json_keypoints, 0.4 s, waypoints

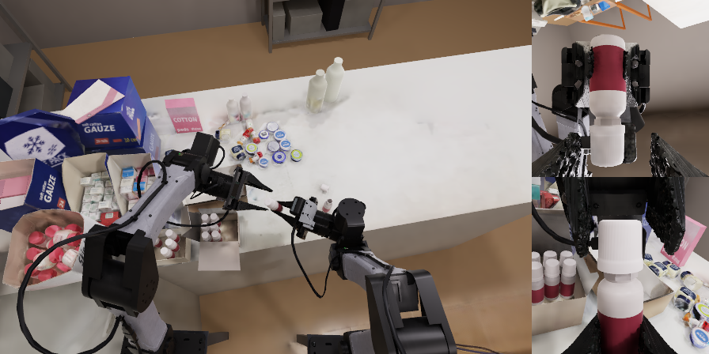R 325 -43 149, 38 92 -13, 91 -34 25, 21. L 328 -12 197, -18 -94 -27, 93 -25 25, 45. Camera 52 -23 878, 44 1 -90, 3 -100 0
{"right": {"points": [280.1, -152.8, 164.3, 306.8, -35.8, 144.1, 343.9, -49.6, 154.3]}, "left": {"points": [349.7, 101.7, 230.3, 358.2, -19.8, 205.6, 297.4, -3.3, 189.1]}}

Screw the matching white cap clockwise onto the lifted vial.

{"right": {"points": [281.0, -153.1, 165.3, 313.6, -38.2, 146.3, 341.2, -48.8, 154.1]}, "left": {"points": [320.6, 87.5, 305.8, 357.8, -0.2, 225.7, 295.1, 12.9, 209.5]}}
